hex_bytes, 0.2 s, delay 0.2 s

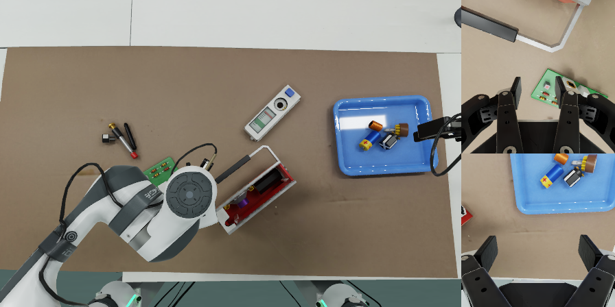R 438 530 94, -2 100 -6, 100 2 0, 87. L -102 714 -3, -12 99 5, -51 -2 -86, 45. Camera 867, 0 99 11, 100 0 0

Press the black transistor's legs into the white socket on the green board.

8008008008008008000056977FF8627E78987397BE
